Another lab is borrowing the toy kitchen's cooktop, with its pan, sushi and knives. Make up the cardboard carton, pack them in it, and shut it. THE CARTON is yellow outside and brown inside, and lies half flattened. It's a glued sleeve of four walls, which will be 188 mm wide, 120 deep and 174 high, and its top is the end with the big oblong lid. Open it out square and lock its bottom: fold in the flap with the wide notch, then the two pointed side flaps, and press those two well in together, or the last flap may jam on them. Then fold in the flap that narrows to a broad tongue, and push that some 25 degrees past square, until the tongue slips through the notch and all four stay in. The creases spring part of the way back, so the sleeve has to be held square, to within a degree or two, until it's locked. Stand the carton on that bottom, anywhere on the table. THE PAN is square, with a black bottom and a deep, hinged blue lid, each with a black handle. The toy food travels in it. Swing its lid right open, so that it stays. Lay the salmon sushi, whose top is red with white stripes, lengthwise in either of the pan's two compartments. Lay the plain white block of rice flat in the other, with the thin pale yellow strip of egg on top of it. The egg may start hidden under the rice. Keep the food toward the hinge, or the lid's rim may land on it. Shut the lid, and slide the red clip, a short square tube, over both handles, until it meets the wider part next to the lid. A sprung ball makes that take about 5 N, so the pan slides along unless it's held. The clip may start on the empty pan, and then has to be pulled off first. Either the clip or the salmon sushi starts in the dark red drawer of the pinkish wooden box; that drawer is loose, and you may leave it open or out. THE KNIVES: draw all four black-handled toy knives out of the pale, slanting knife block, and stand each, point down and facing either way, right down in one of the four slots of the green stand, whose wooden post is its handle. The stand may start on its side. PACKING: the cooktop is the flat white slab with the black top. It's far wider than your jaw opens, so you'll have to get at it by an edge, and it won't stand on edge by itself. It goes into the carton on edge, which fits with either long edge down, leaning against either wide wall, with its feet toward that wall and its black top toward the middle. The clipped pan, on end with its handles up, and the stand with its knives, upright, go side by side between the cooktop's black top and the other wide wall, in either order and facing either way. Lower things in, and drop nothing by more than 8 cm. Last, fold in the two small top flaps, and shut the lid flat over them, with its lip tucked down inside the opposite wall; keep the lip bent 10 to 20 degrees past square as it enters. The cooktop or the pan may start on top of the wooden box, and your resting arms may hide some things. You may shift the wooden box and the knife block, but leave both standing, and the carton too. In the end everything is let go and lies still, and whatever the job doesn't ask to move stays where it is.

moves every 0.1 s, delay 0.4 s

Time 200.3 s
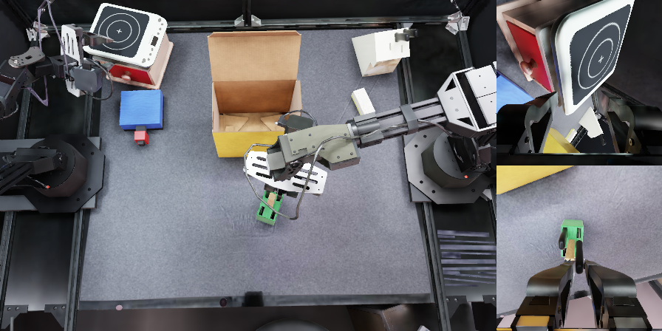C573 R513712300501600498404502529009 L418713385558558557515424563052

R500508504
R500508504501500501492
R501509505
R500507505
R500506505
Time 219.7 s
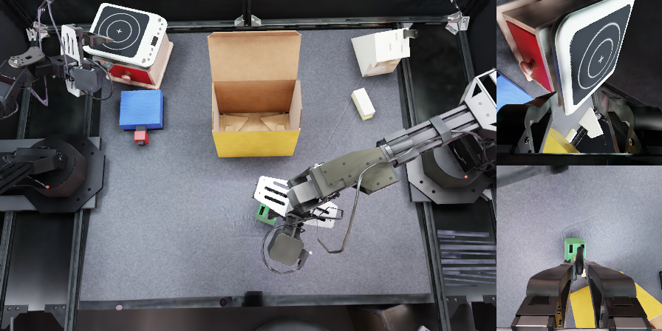C573 R511706287477597491593519467009 L418713385558558557515424563052

R502499510497499497492
R503500512498500498492
R503500513
R503499510
R504502506
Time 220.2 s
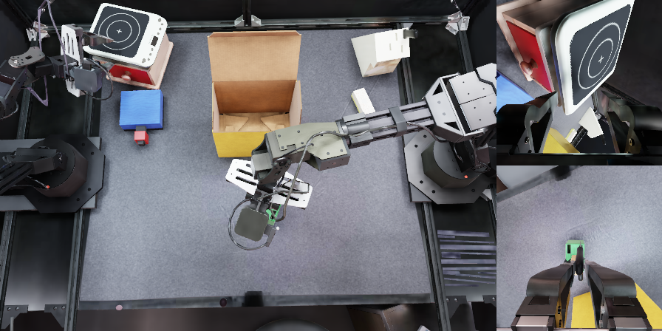C573 R506704291493598479594499465009 L418713385558558557515424563052

R504503503
R504504502
R504506502
R503505502
R503505502
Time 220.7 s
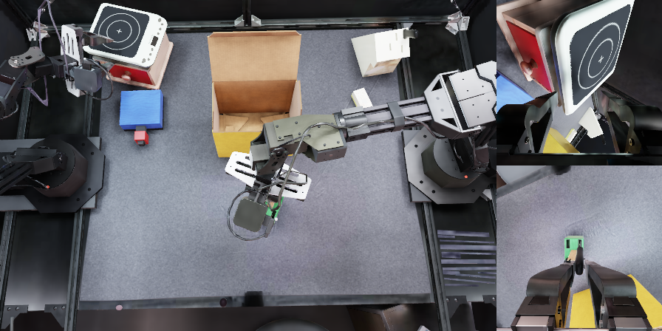C573 R506705294494598479593498464009 L418713385558558557515424563052

R503504502
R503502502
R503500503
R503499502
R503500501
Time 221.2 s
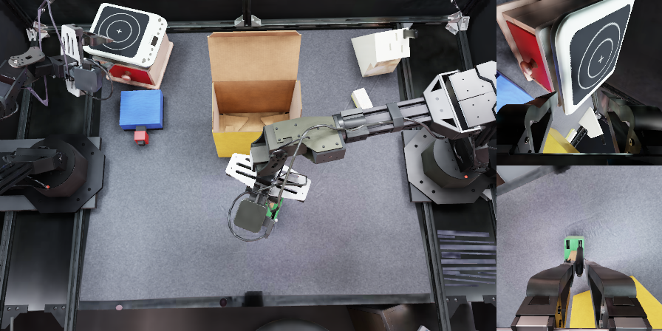C573 R506707294494598479593498464009 L418713385558558557515424563052

R503500502
R501499501
R500498501
hold
hold
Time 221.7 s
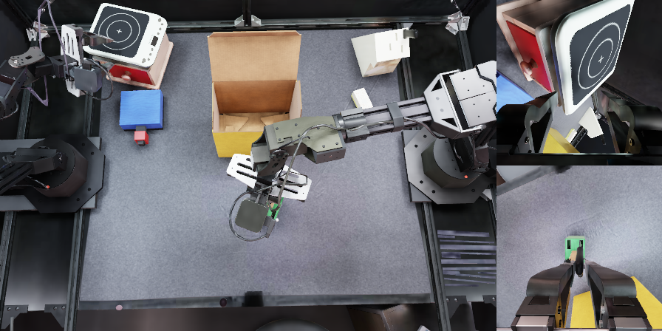C573 R506708294494597478594497465009 L418713385558558557515424563052

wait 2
R500500501
R499499501
R499500500
R499503500
R499503500
R499506501
R499507500
R500508500
R500510500
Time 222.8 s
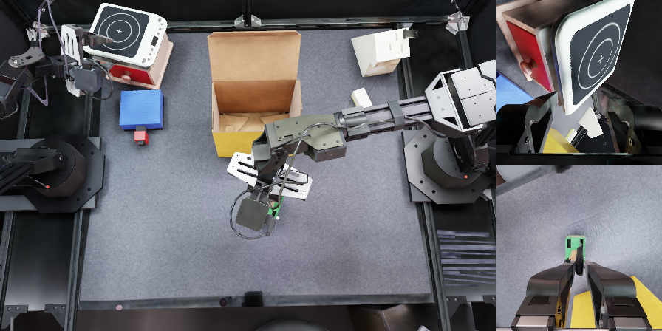C573 R507708294494597478594497465009 L418713385558558557515424563052

R500511499
R499509500
R500510499
R499512499
R500512498
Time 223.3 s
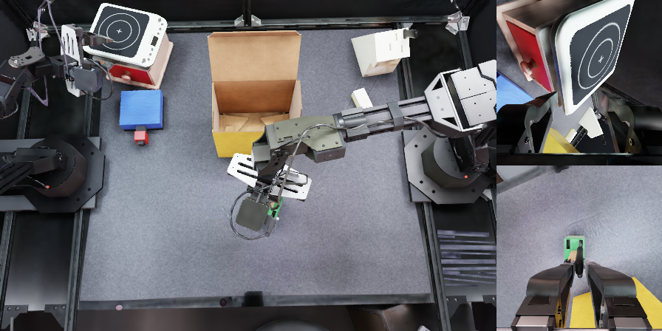C573 R506709295494597478594498465009 L418713385558558557515424563052

R499513498
R500515498
R499514498
R499515498
R499516497
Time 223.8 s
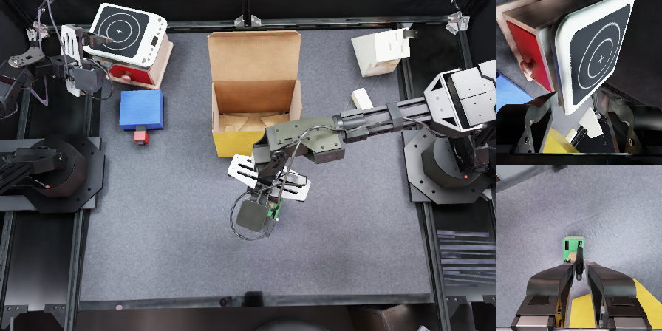C573 R506711294493597478594499465009 L418713385558558557515424563052

R500515497
R500516497
R500516497
R500515497
R500516497
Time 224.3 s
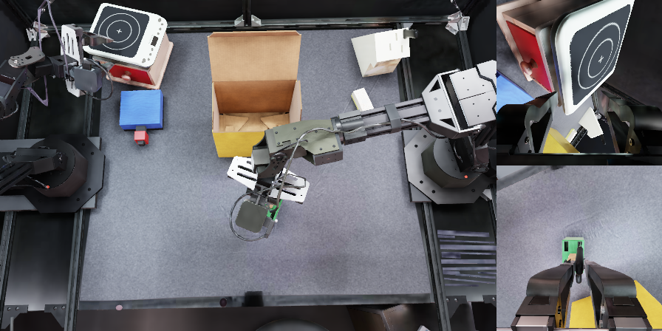C573 R506714294493597478593499464009 L418713385558558557515424563052

R501517497
R501516497
R501516497
R501517497
R501516498
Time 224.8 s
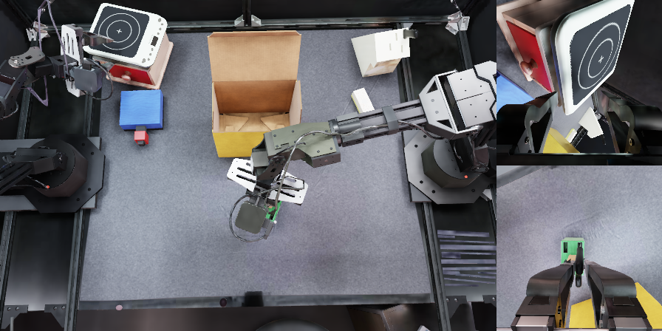C573 R505717294493597478593499464009 L418713385558558557515424563052

R502516497
R501518497
R501517498
R502514498
R502511497
